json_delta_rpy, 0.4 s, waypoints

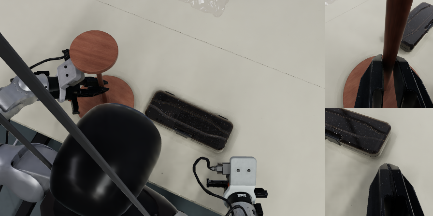R 203 -161 74, 73 35 -59, 43 -90 0, 0. L 239 174 99, 57 -72 -39, -77 -63 3, 11. Camera -39 -109 940, 32 15 -93, 44 -90 0

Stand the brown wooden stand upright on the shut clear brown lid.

{"right": {"position": {"x": 0.7, "y": -0.5, "z": 0.5}, "rotation": {"roll": -0.3, "pitch": 0.1, "yaw": -0.2}}, "left": {"position": {"x": 7.1, "y": -5.5, "z": 52.0}, "rotation": {"roll": -1.5, "pitch": -2.4, "yaw": 0.4}, "grip": 0.00}}
